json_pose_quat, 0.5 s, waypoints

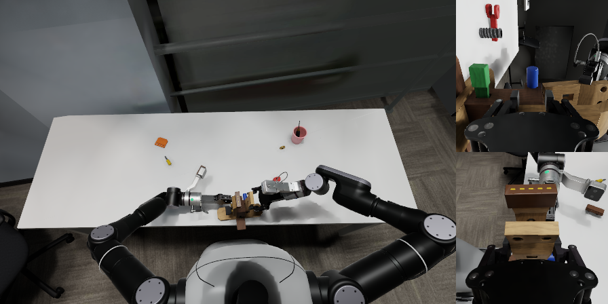R 306 -52 197, -2 84 -55, 100 3 -1, 48. L 336 18 108, -7 -100 -1, 1 -1 100, 31. Camera 59 29 1159, 43 0 -90, -5 -100 -2
{"right": {"position": [0.306, -0.052, 0.197], "rotation": [0.343, -0.615, -0.629, -0.331], "gripper": 0.048}, "left": {"position": [0.336, 0.018, 0.108], "rotation": [0.704, 0.710, -0.021, -0.025], "gripper": 0.031}}

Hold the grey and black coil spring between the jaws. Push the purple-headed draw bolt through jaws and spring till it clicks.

{"right": {"rotation": [0.347, -0.615, -0.626, -0.330], "gripper": 0.063}, "left": {"position": [0.338, 0.017, 0.108], "rotation": [0.704, 0.710, -0.021, -0.023], "gripper": 0.032}}
